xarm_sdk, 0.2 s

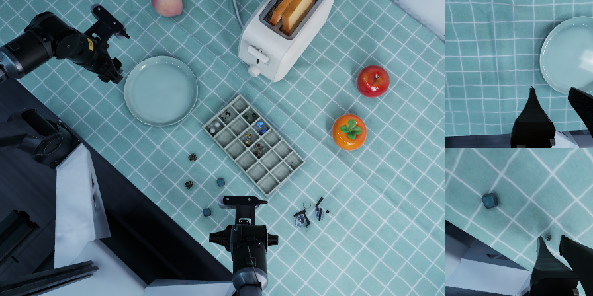R 124 -188 29, -2 -1 -100, 63 -77 0, 25. L 214 289 122, 23 -1 -97, -4 -100 0, 48. Camera 113 -146 1030, 14 13 -98, 66 -75 -1
right.set_servo_cartesian([124.1, -188.1, 28.6, -179.7, 1.0, 39.4])
right.set_gripper_position(213)
left.set_servo_cartesian([214.3, 288.8, 122.1, -179.9, -13.2, -2.3])
left.set_gripper_position(413)

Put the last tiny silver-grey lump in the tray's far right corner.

right.set_servo_cartesian([125.7, -186.7, 14.1, -179.4, 1.7, 39.6])
right.set_gripper_position(219)
left.set_gripper_position(425)
